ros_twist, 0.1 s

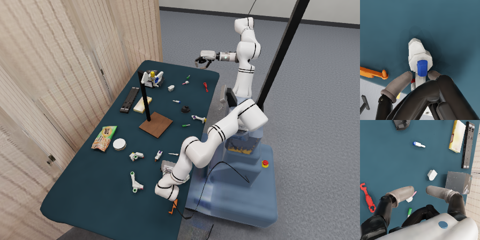R 283 -375 238, 48 31 -82, 84 8 53, 19, tips 14 96 116, 4 117 149, -8 77 94, -25 82 78, -43 76 77. L 293 360 22, -30 18 -94, 17 -96 -24, 24, tips 18 95 116, 44 117 141, 34 76 79, 51 74 70, 61 81 51. Camera 133 785 1053, 15 -63 -76, -97 -24 0

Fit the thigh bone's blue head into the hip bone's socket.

right_twist: {linear: {x: 0.000, y: 0.000, z: 0.000}, angular: {x: 0.00, y: 0.00, z: 0.00}}
right_gripper: {position: 0.027}
right_thumb: {thumb_x: 0.000, thumb_y: 0.000, thumb_z: 0.000}
right_index: {index_x: 0.000, index_y: 0.000, index_z: 0.000}
right_middle: {middle_x: 0.000, middle_y: 0.000, middle_z: 0.000}
right_ring: {ring_x: 0.000, ring_y: 0.000, ring_z: 0.000}
right_little: {little_x: 0.000, little_y: 0.000, little_z: 0.000}
left_twist: {linear: {x: -0.007, y: 0.003, z: -0.011}, angular: {x: -0.07, y: 0.06, z: 0.00}}
left_gripper: {position: 0.000}
left_thumb: {thumb_x: -0.010, thumb_y: 0.008, thumb_z: -0.023}
left_index: {index_x: -0.005, index_y: -0.052, index_z: -0.019}
left_middle: {middle_x: 0.000, middle_y: 0.000, middle_z: 0.000}
left_ring: {ring_x: 0.000, ring_y: 0.000, ring_z: 0.000}
left_little: {little_x: 0.000, little_y: 0.000, little_z: 0.000}
